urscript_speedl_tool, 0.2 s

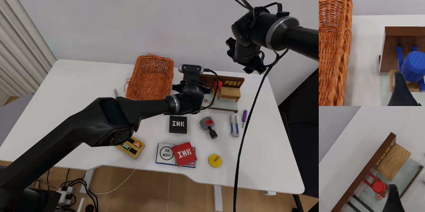R 283 400 439, 36 85 38, 55 13 -82, 47. L 129 551 481, 10 57 81, 99 1 -13, 37. Camera 681, 0 83 56, 100 0 0

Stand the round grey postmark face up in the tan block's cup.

speedl(in_tool([-0.150, 0.101, -0.015, 0.76, -0.11, -1.26]), a=5) # right
rq_move(133) # right
speedl(in_tool([0.005, 0.006, -0.077, -0.01, 0.01, 0.00]), a=5) # left
rq_move(161) # left
